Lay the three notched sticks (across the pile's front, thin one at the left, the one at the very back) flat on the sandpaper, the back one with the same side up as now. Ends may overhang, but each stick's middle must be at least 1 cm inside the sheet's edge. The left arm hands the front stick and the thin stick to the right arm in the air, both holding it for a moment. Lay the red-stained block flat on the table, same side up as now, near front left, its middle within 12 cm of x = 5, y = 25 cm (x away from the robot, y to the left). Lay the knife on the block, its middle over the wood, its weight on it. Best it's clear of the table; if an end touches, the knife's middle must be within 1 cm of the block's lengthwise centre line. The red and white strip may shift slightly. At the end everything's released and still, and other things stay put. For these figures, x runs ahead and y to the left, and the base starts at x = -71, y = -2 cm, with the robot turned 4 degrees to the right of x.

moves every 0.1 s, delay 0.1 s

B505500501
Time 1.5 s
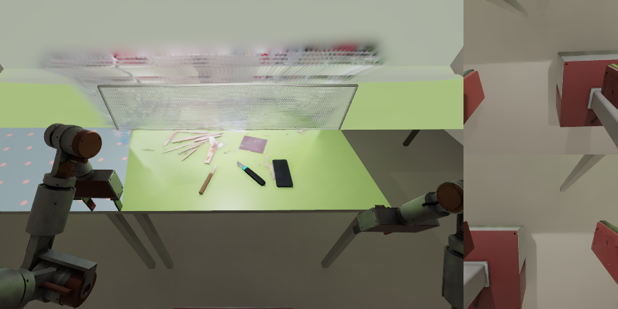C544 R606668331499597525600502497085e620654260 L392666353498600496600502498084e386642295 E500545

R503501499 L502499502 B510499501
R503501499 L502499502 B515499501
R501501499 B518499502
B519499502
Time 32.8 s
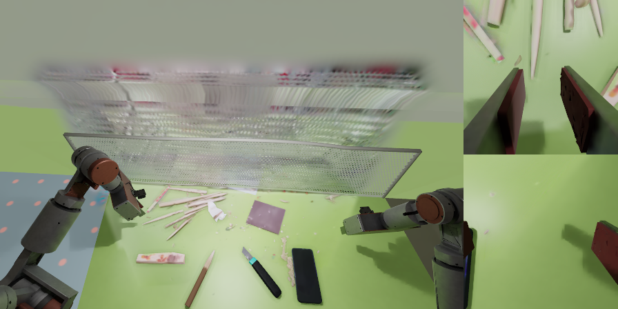C545 R597675334498594535599497512085e623656250 L419680352515599508551500414024e380644281 E500545

R441526501511485499500e492507468
R432525493512484501500e492506465
R425521485511483503500e493504464
R420516478511482505500e493503465
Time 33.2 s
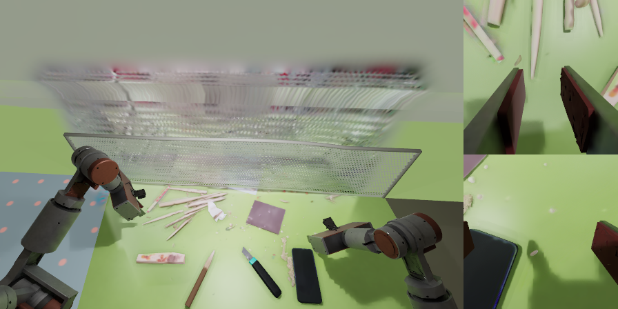C545 R568685332487586549594494535085e620658236 L419680352515599508551500414024e380644281 E500545

R420511472511483507500e494501465
R423505466510484508500e495500468
R431500464508486509500e496499472
R443496468507489508500e496498477
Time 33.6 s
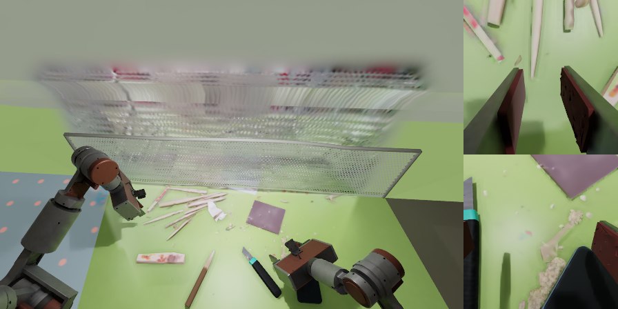C545 R536688318465575556583498555085e618659223 L419680352515599508552500414024e380644281 E500545

R457495473505492506500e497498483
R476497483502495504500e498499491
R492499494e500499497
hold
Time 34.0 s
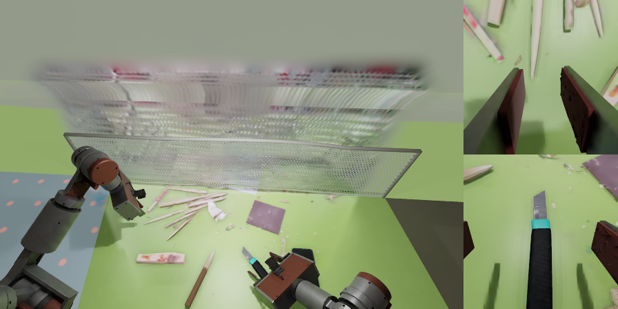C545 R524686310456570556579500562085e617658218 L419680352515599508552500414024e380644281 E500545

hold
hold
hold
R501504499500501500463
R503508499500501500463
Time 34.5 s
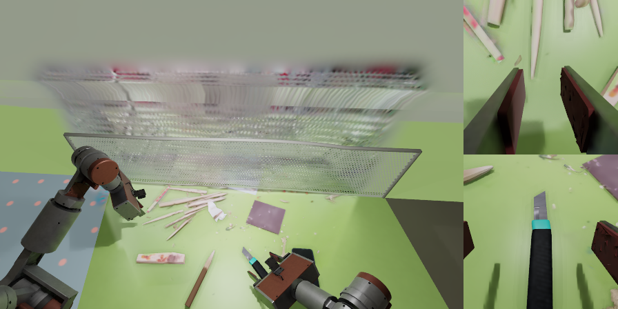C545 R524687310456570556579500561066e618658217 L419680352515599508552500414024e380644281 E500545

R503510499500500500482
R503510499
R503508499e498498491
R503507499e496498490
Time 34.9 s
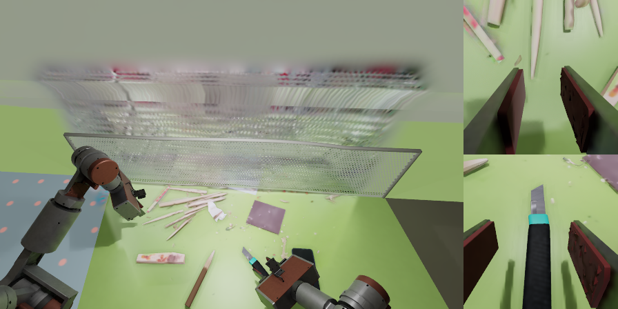C545 R525691310456570556579500562049e619658215 L419680352514599508552500414024e380644281 E500545

R502507498500501500500
R502507499
R502506499
R501505499
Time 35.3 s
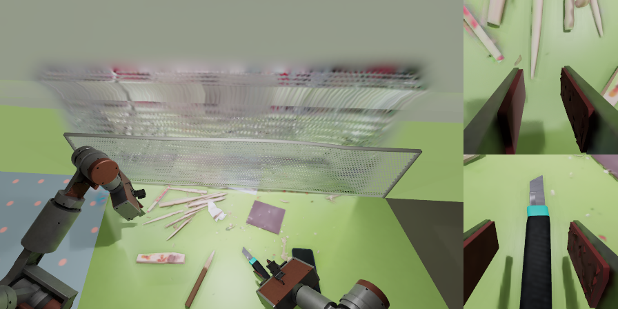C545 R526693310456570557579500561049e618657212 L419680352515599508552500414024e380644281 E500545

R500505500
R500505500
R501504500
R501503500
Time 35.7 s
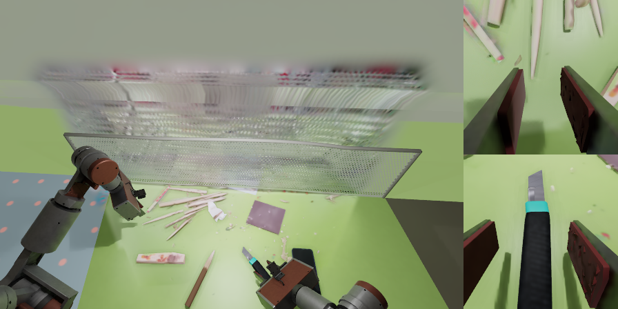C545 R526695310456570557579500561049e619657212 L419680352515599508552500414024e380644281 E500545

R500503500e495499494
R500503499e494499493
R500502499
R500502500
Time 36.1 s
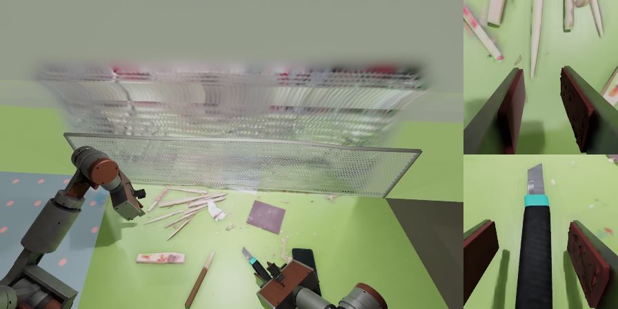C545 R526697309456570557579500561049e618656210 L419680352515599508552500414024e380644281 E500545

R500502500
R500503500
R500503500
R500502500
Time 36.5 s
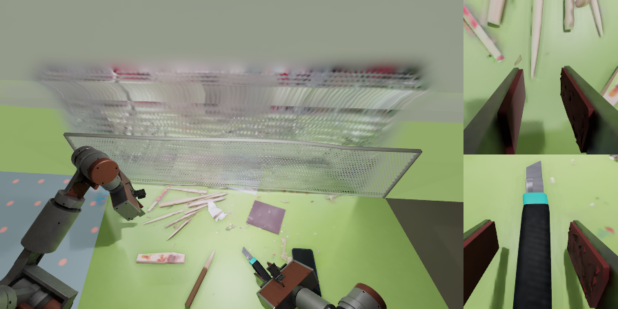C545 R526698310457570557579500561049e618656210 L419680352515599508552500414024e380644281 E500545

R500502500
R500502500
R501502500e495499495
R500502500e494499494
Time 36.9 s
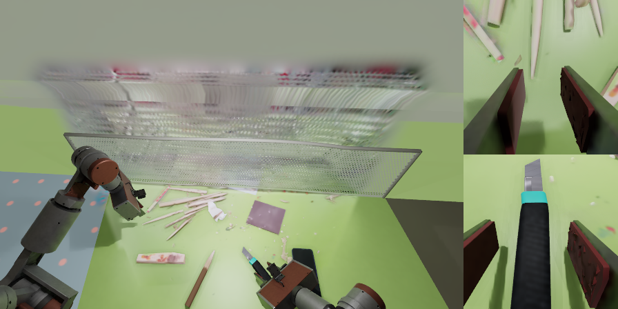C545 R526699310457570557579499561049e618656210 L419680352514599508552500414024e380644281 E500545

R499502499
R500502500
hold
hold
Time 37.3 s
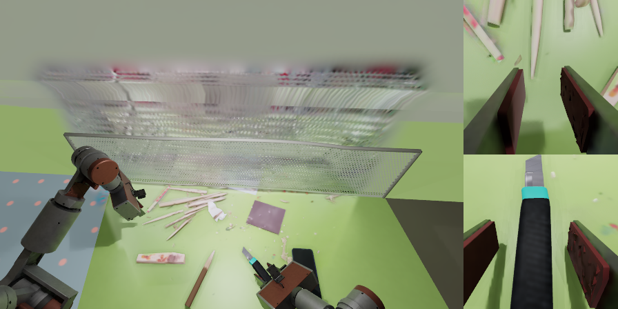C545 R526699310457570557579500561049e617656208 L419680352515599508552500414024e380644281 E500545

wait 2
R499503501
R499507502
R499507501
R500504501
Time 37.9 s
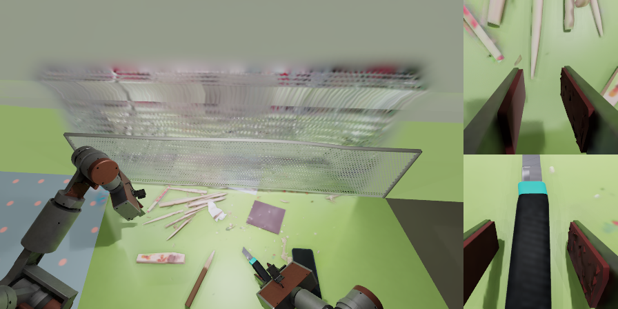C545 R527701310457570557580500560049e617656209 L419680352515599508552500414024e380644281 E500545

R500503500
R500502500e495500496
Re495500497
hold
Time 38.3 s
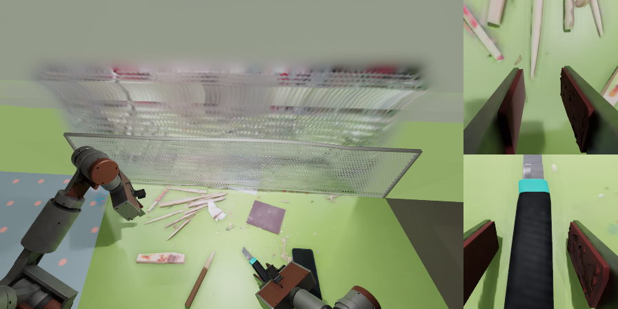C545 R526702310457570557579499561049e616656208 L419680352514599508552500414024e380644281 E500545

R500500500500501500460
R500500500500501500460
R500500500500500500471
R500500500500500500475
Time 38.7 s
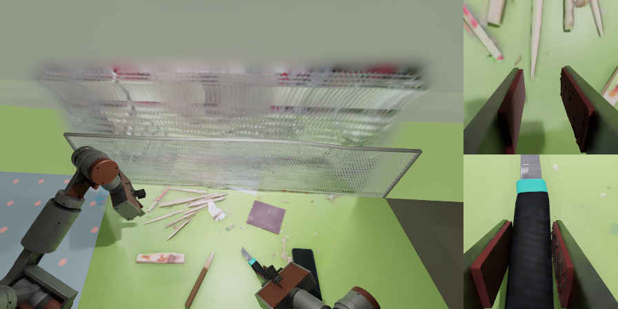C545 R526702310457570557579500561026e615656208 L419680352515599508552500414024e380644281 E500545

R500500500500501500475
R500500500500500500475
R500496500
R501492500
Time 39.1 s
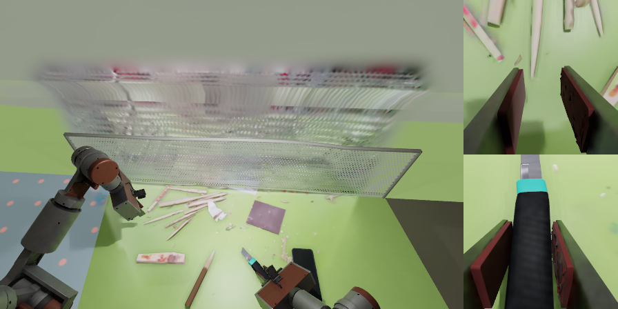C545 R526702310457570557580500561026e615656207 L419680352515599508552500414024e380644281 E500545

R500489500
R499487500
R500490500
R500490500
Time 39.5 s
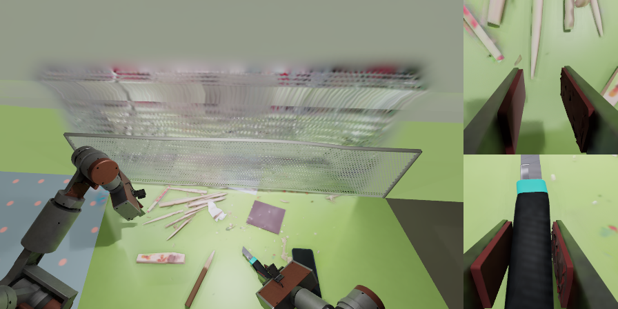C545 R526698310457570557580500560026e615656208 L419680352515599508552500414024e380644281 E500545

R500487500
R500489500
R500490500
R499488500
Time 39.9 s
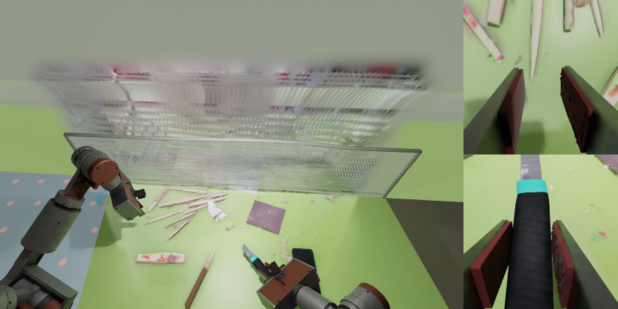C545 R526693310457570557580500560026e614656208 L419680352515599508552500414024e380644281 E500545

R499490500e491500496
R500489500e490500496
R500487499
R500490500
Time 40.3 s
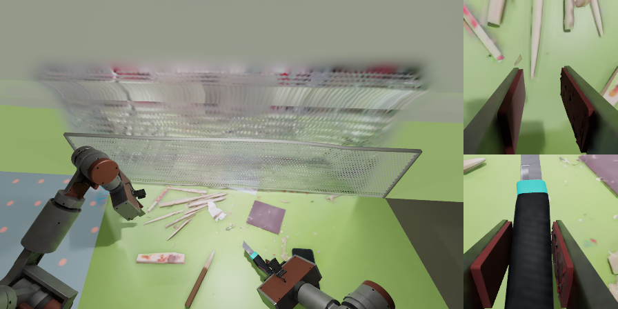C545 R526688310457570557580499561026e612657207 L419680352514599508552500414024e380644281 E500545

R500496500
hold
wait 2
R495501503e496502505
R481504509499496501490e491505518
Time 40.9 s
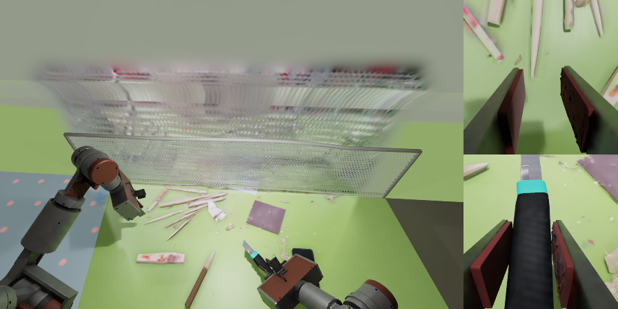C545 R526687310457570557580500560026e610657211 L419680352515599508551500414024e380644281 E500545

R464506518499491502490e485509536
R449506525499487503490e480510552
R438504530499484503490e475508565
R432499533499481502490e472503574
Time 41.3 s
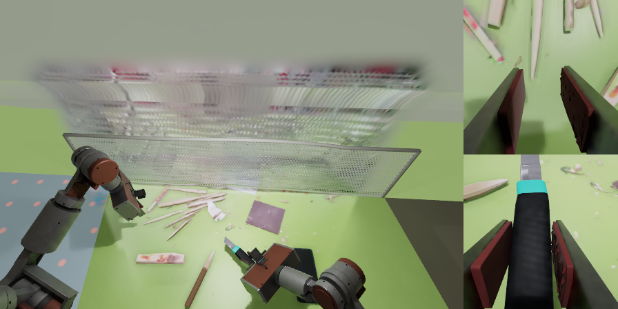C545 R509690318447570548569503572026e604660225 L419680352515599508552500414024e380644281 E500545

R432494533500480501490e470495579
R436489532501481501490e470488577
R443485531502482499490e472481574
R452483528502484498490e474477567
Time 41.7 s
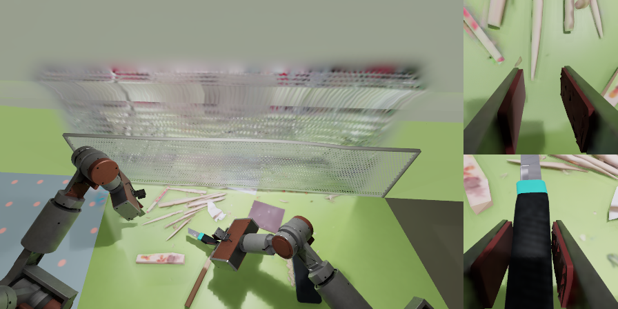C545 R478687332434569529542503591026e590656259 L419680352515599508552500414024e380644281 E500545

R463484525502487498490e479476554
R474486520502491499490e484480539
R485492511501495499490e491488522
R495496504e497495508
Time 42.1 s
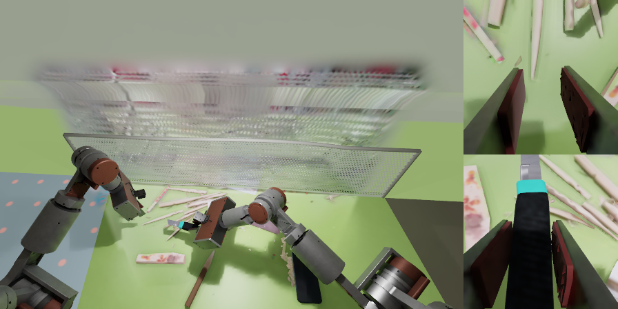C545 R466682340432570520529500596026e583649277 L419680352515599508552500414024e380644281 E500545

hold
hold
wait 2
R492502498500498500490e496498502
R475505492500493500490e484492507
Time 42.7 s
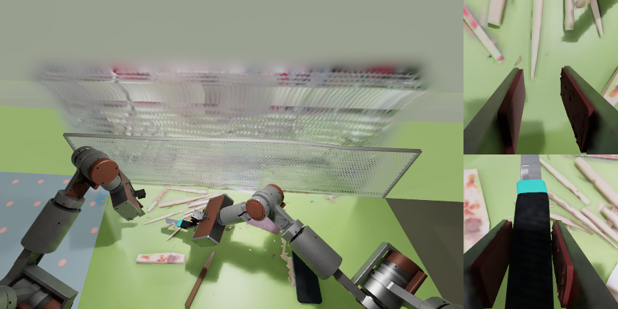C545 R464682340432571519527500596026e580646280 L419680352515599508552500414024e380644281 E500545

R458509486499488501490e472485513
R450510483499485501490e465479516
R453511484500486500490e464477515
R462507488501489500490e468479512
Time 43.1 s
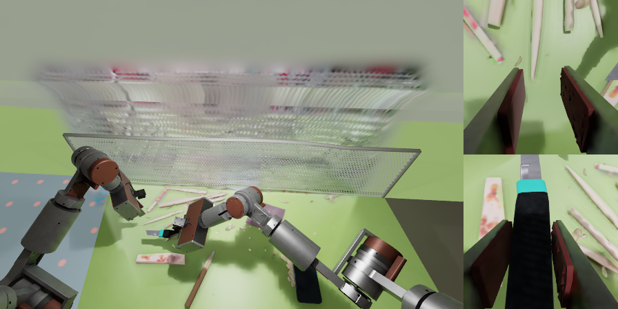C545 R448686334429570506509500600026e571641284 L419680352515599508552500414024e380644281 E500545

R477504494500494500490e479486507
R490500497e491494502
R498499500
hold
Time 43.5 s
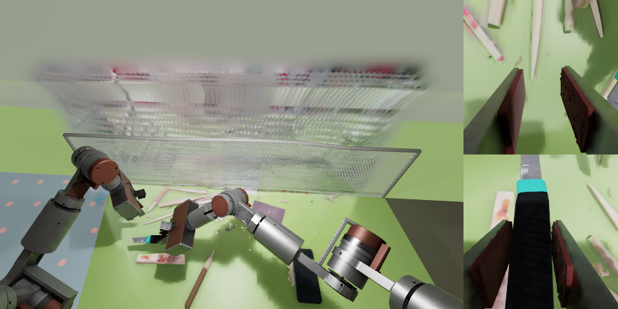C545 R440688331429570501501500600026e563636286 L419680352515599508552500414024e380644281 E500545

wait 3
R500503494
R500505488
R500504492
R500504492
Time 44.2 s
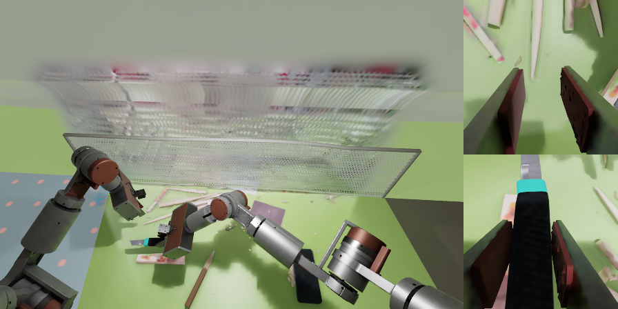C545 R439688328429570501501500600026e563637285 L419680352515599508552500414024e380644281 E500545

R500505489
R500504492
R500504492501499499490
R500505489
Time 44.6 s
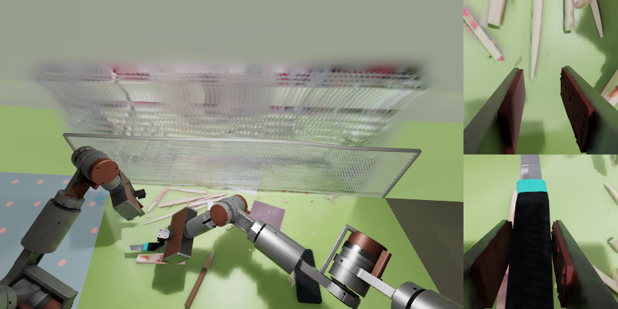C545 R439690325429570501500499600026e564639283 L419680352515599508552500414024e380644281 E500545

R500503492
R501505493
R500508491
R500511494
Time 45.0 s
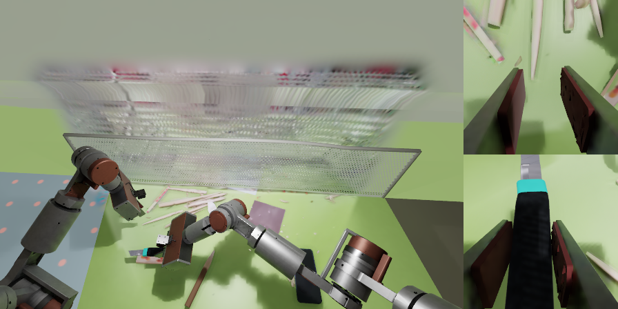C545 R439692321429570501500499600026e565641281 L419680352515599508552500414024e380644281 E500545

R500513498
R500510500
R500507500
R500506499
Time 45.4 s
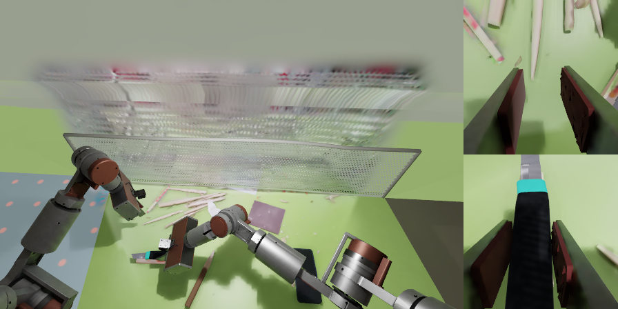C545 R440697321429571501500498600026e565642280 L419680352515599508552500414024e380644281 E500545

R500505500
R500503500
hold
hold
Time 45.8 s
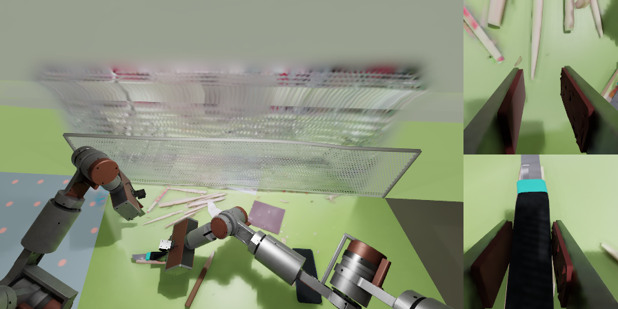C545 R439698321429571501500498600026e564642279 L419680352515599508552500414024e380644281 E500545

hold
R500501500500500500523
R500500500500500500523
R500500500500500500514
hold
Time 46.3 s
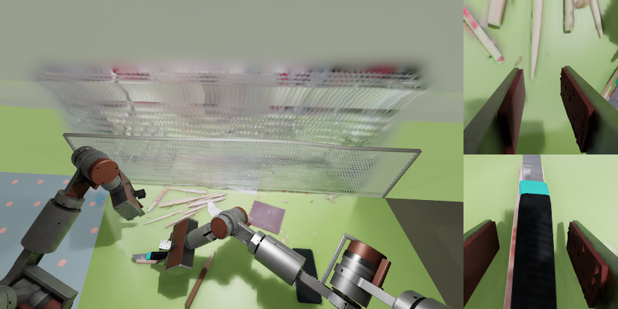C545 R439699321429571501500498600048e564642279 L419680352515599508552500414024e380644281 E500545

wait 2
R503498500
R505495500
R506491499
R508490500
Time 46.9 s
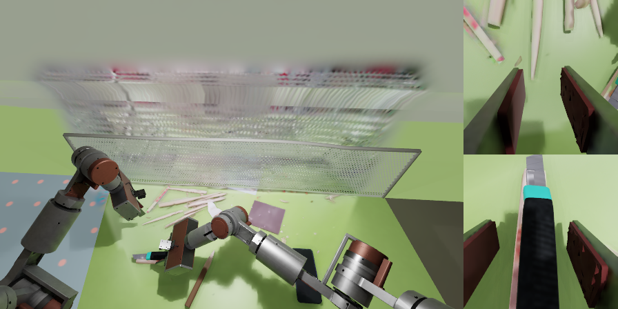C545 R440696320429570501500499600048e566642280 L419680352515599508552500414024e380644281 E500545

R505494501
R503493500
R502488500
R501492501
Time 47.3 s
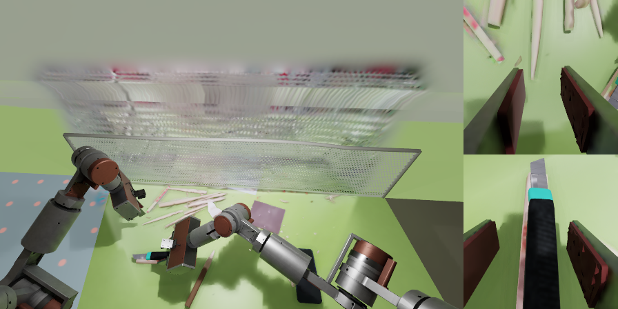C545 R442693319429571500500499600048e568643280 L419680352515599508552500414024e380644281 E500545

R500492500
R500488500
R500491501
R500497501
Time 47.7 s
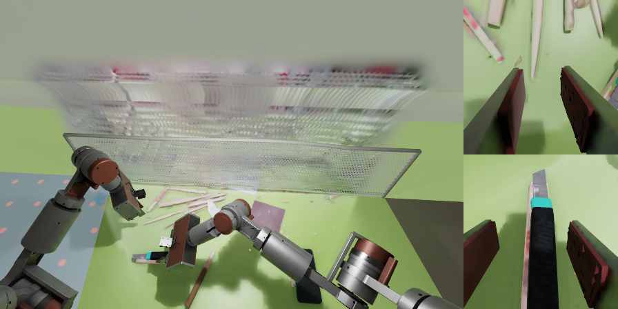C545 R442689319429570500500499600048e569643281 L419680352515599508552500414024e380644281 E500545

hold
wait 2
R512501506500499499500e507500504
R542501522500497495500e525499516
R576498539500494492500e544495529
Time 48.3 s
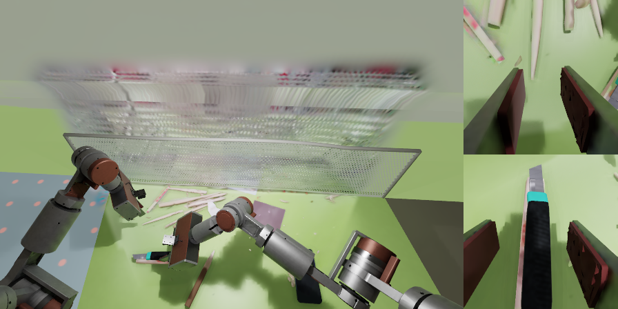C545 R450689323432573499497499600048e575642285 L419680352515599508552500414024e380644281 E500545

R599490547500491491500e558490535
R604481544500491491500e560486534
R590477534501492493500e553485526
R558483521501495496500e534489516
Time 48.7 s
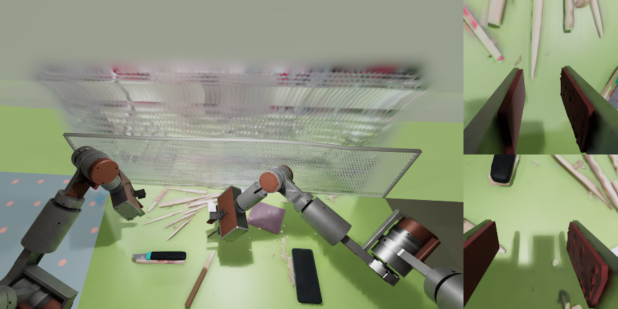C545 R491682341442581491484499599048e594638296 L419680352515599508552500414024e380644281 E500545

R523493509e513495506
R504498502
hold
hold
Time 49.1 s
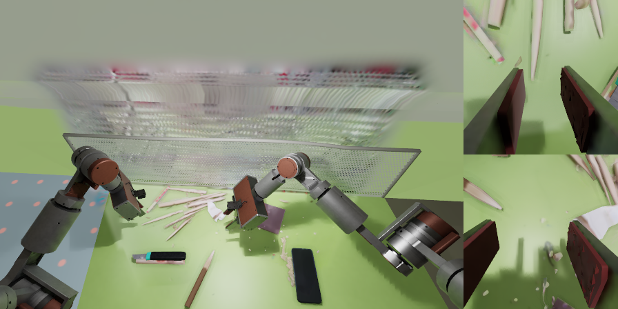C545 R497680344443582491482499598048e601636300 L419680352515599508552500414024e383645280 E500545

hold
L520519501e512506495
L558554501e537515489
L565559497e542516487
L536528496e522508493
L508505498
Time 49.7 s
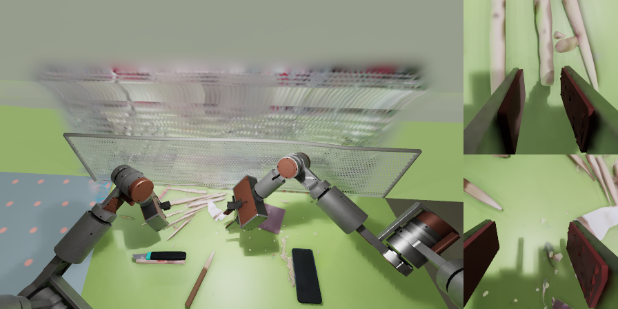C545 R497680344443582491482499598048e601636299 L439698352515599508551499414024e392649277 E500545

hold
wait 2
L500504500e500501498
L501511500500498500500e501503495
L502512499e502503494
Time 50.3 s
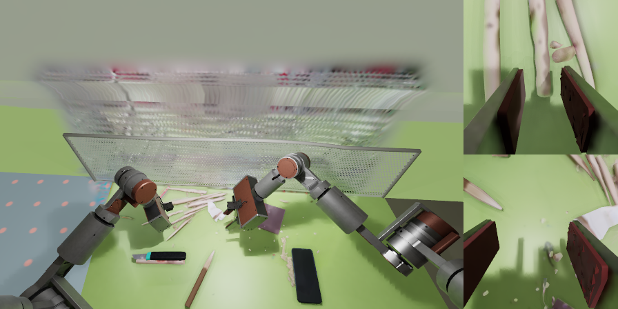C545 R497680344443582491482499598048e601636299 L439699352515599508552500415024e393649277 E500545

L501505499e501502496
hold
hold
hold
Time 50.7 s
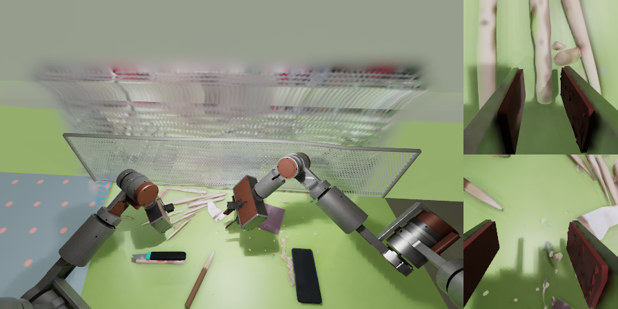C545 R497680344443582491482499598048e601636299 L439701352514599509553500415024e394650276 E500545

hold
L500505500501499500500
L501509500
L501507499
L500504500
L500503500
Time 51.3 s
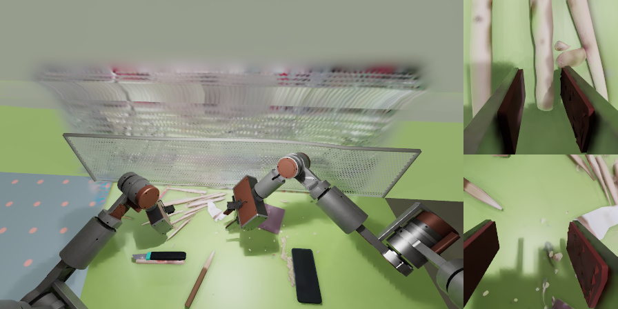C545 R497680344443582491482499598048e601636299 L439704352514598510554500416024e394650274 E500545

L500502500
hold
hold
L500500500500499500475
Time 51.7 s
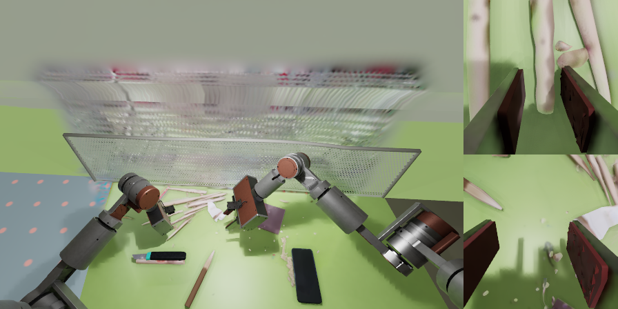C545 R497680344443582491482499598048e601636299 L439705352514598510554500416024e394651274 E500545

L500500500500499500475
L500500499500500500489
L500500500500500500489
L500500500500500500489
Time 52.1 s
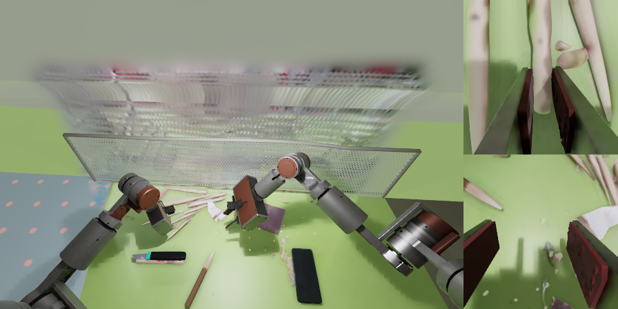C545 R497680344443582491482499598048e601636299 L439705352514599510555500416012e394651274 E500545

L500496500
L500493500
L500489500
L500486500
L500490500
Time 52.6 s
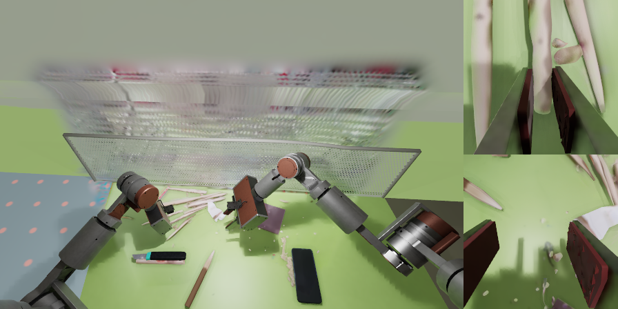C545 R497680344443582491482499598048e601636299 L439701352514599509554500416012e394650275 E500545

L500490500
L500487500
L500490500
L501490500
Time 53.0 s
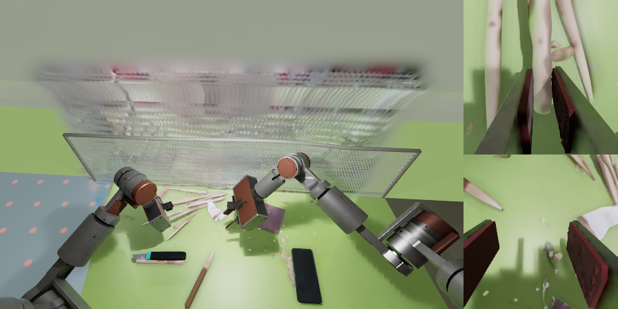C545 R497680344443582491482499598048e601636299 L439697352514599509554500416012e394650276 E500545

L500487500
L500490501
L500496501
hold
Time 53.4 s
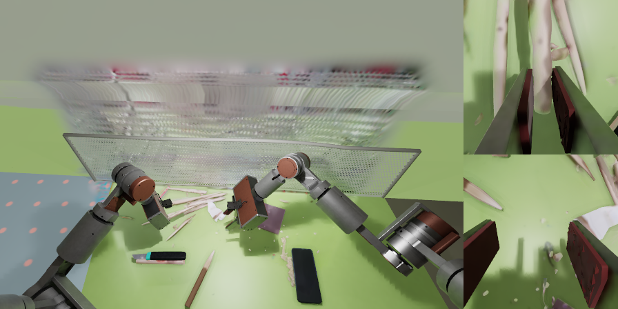C545 R497680344443582491482499598048e600636300 L439693352514599509554500416012e395649278 E500545

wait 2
L514500497500503499490e505499503
L547499490499512499490e516496510
L578497481499521499490e529492519
L590495474500525500490e535489521
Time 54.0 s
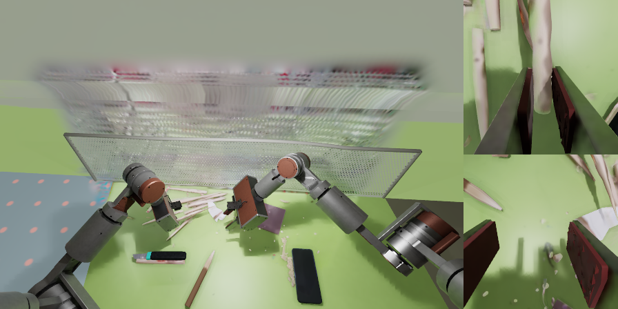C545 R497680344443582491482499598048e601636299 L457692347516598506540499408012e400647281 E500545

L578494473501522501490e533489519
L550496480501515501490e522492512
L518497493500506500490e509496505
L504499499
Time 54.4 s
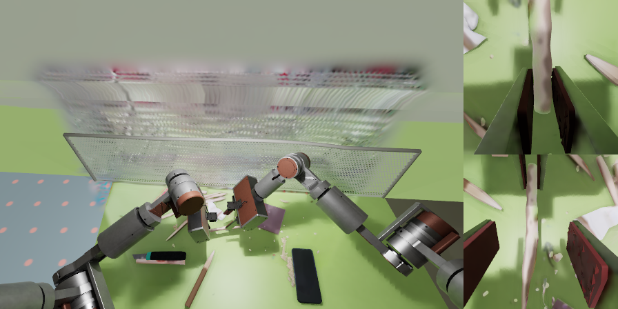C545 R497680344443582491482499598048e601636299 L480691340517599503517500402012e410644287 E500545

hold
hold
hold
L500494501
L499489501
